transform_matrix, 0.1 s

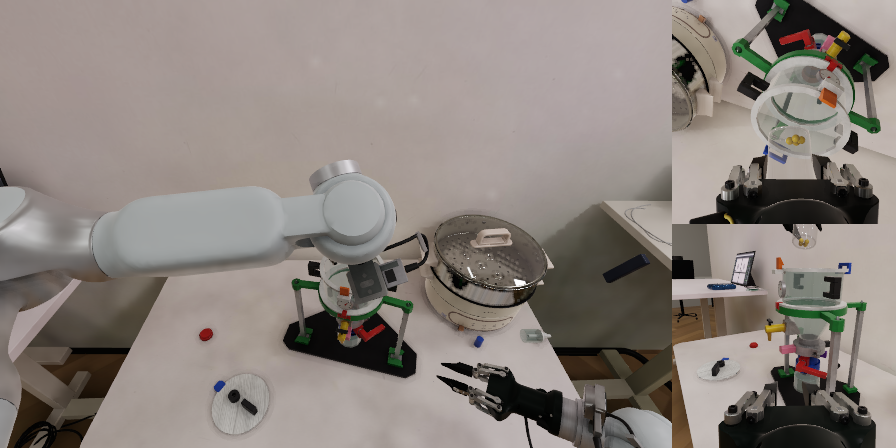R 394 -214 200, 48 84 -26, 87 -50 0, 28. L 541 -33 392, 63 -5 -77, -23 94 -25, 49. Camera 100 -9 833, 76 2 -65, 2 -100 -1
right matrix: 0.133 0.868 0.479 0.394 0.227 -0.497 0.837 -0.214 0.965 -0.003 -0.263 0.200; gripper: 0.028
left matrix: -0.742 -0.228 0.631 0.541 -0.332 0.942 -0.049 -0.033 -0.583 -0.246 -0.774 0.392; gripper: 0.049

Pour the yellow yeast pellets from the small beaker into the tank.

right matrix: 0.132 0.868 0.479 0.393 0.228 -0.497 0.837 -0.214 0.965 -0.001 -0.263 0.200; gripper: 0.029
left matrix: -0.743 -0.275 0.610 0.533 -0.368 0.929 -0.030 -0.049 -0.559 -0.247 -0.791 0.386; gripper: 0.007
